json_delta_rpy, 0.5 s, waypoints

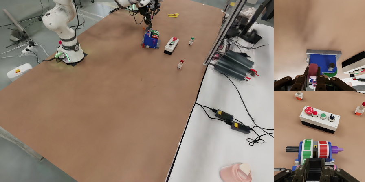R 431 -26 182, 52 9 -85, 31 -95 9, 28. L 354 181 144, 25 -71 -66, 94 35 -2, 17. Camera 859 -1163 863, -24 55 -80, 88 47 6

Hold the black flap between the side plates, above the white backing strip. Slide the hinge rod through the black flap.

{"right": {"position": {"x": -2.7, "y": 3.7, "z": -2.5}, "rotation": {"roll": 0.6, "pitch": 0.5, "yaw": 0.1}, "grip": 0.00}, "left": {"position": {"x": -0.5, "y": 0.5, "z": 0.0}, "rotation": {"roll": 0.1, "pitch": 0.0, "yaw": -0.1}, "grip": 0.00}}
